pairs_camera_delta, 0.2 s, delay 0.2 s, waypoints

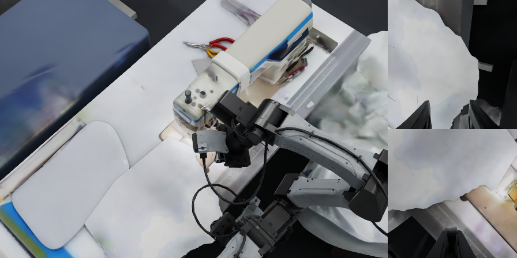R 64 74 1036, -38 43 82, -12 -90 42, 9. L 65 254 1049, -34 2 94, 69 68 24, 35. Camera 1128, 0 -43 -90

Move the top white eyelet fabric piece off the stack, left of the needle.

R: position x=-11 y=+7 z=+3 rotation rx=+0.0 ry=+0.3 rz=+0.4 grip=-4 | L: position x=-92 y=+4 z=-81 rotation rx=+6.6 ry=+3.8 rz=-21.5 grip=+5
